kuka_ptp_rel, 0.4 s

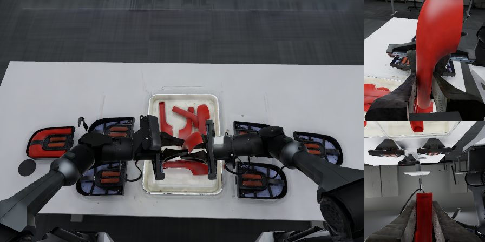R joints 18 93 -41 91 64 47, 230 -4 185, -1 94 -33, -100 1 5, 21. L joints -19 81 -40 -91 55 118, 230 7 221, 14 -92 -36, -99 -16 2, 20. Camera 1 -2 856, 43 1 -90, 0 -100 -2

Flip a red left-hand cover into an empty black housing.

R: PTP_REL {A1 -0.03, A2 -0.11, A3 0.03, A4 -0.08, A5 0.05, A6 0.09}
R: GRIP(44.0)
L: PTP_REL {A1 0.01, A2 0.01, A3 0.03, A4 -0.03, A5 -0.09, A6 -0.01}
L: GRIP(0.0)
